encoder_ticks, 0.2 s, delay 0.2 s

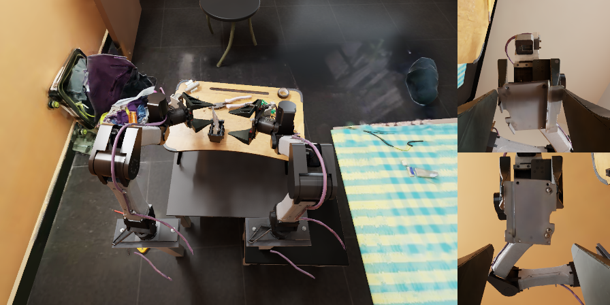R joints -1 92 39 32 -65 90, 336 -67 182, 42 89 -15, -35 1 -94, 87. L joints -8 105 49 40 55 -95, 389 17 166, 44 -88 -16, 34 0 94, 70. Camera -153 -33 892, 46 -2 -89, -1 -100 2
2035,3097,2494,2418,1313,3074,87,1961,3244,2605,2504,2672,970,70

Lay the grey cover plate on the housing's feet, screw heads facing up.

2044,3102,2503,2421,1322,3080,87,1960,3253,2605,2498,2679,974,30
